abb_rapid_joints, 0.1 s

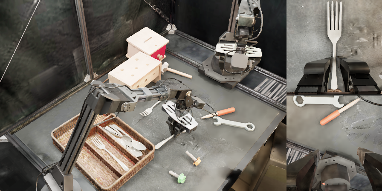R joints 31 -15 19 0 87 1, -134 -231 224, 1 -1 -100, 86 51 0, 59. L joints -9 35 -8 1 67 2, -65 2 22, 1 5 -100, -99 16 0, 6. Camera -464 611 917, 49 -53 -69, -74 -67 0
T_ROB_R: MoveAbsJ [30.6,-14.6,19.1,-0.4,87.4,1.3], vmax, fine, tool0;
T_ROB_R: g_MoveTo 58.8;
T_ROB_L: MoveAbsJ [-9.1,34.5,-7.9,1.4,66.8,2.0], vmax, fine, tool0;
T_ROB_L: g_MoveTo 6.2;

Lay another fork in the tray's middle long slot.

T_ROB_R: g_MoveTo 59.2;
T_ROB_L: MoveAbsJ [-8.9,31.8,-13.6,1.3,73.1,2.4], vmax, fine, tool0;
T_ROB_L: g_MoveTo 0.0;
